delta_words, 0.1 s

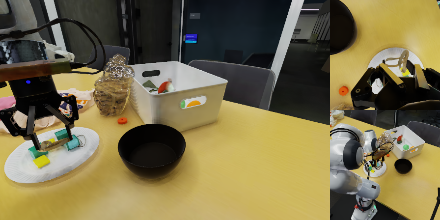R -260 248 307, 17 96 -21, -85 3 -53, 63. Camera 332, 0 47 88, 100 -1 0

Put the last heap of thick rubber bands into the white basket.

R left 8 up 1 near 4 ccw 1 tipleft 2 close 40
